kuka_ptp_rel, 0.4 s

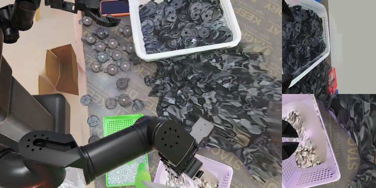R joints -107 -25 122 -55 -56 59 42, 645 -333 111, 23 -14 -96, 72 -64 27, 8. L joints 1 8 9 -157 16 77 -3, 475 228 209, 95 -14 -26, -14 -99 0, 94. Camera 482 -417 1071, 3 35 -93, 100 -7 0

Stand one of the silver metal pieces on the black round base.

R: PTP_REL {A1 -2.54, A2 -1.20, A3 -3.59, A4 -8.46, A5 -4.68, A6 7.32, A7 -6.69}
R: GRIP(0.0)
